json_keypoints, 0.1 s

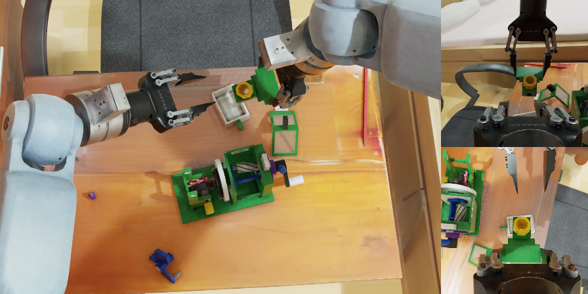R 521 -102 132, 15 26 -95, 95 24 21, 62. L 505 1 157, 38 -74 -55, -92 -30 -23, 43. Camera 102 -2 1099, 31 -2 -95, -5 -100 0
{"right": {"points": [503.7, -133.0, 246.9, 482.3, -111.3, 123.8, 560.0, -92.0, 140.9]}, "left": {"points": [459.3, 90.4, 222.5, 476.3, -8.5, 149.6, 534.4, 10.6, 164.4]}}

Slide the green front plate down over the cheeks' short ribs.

{"right": {"points": [507.9, -116.6, 251.6, 492.7, -95.2, 129.2, 559.3, -75.9, 145.0]}, "left": {"points": [459.3, 90.3, 222.5, 476.1, -8.6, 149.5, 534.7, 10.7, 164.4]}}
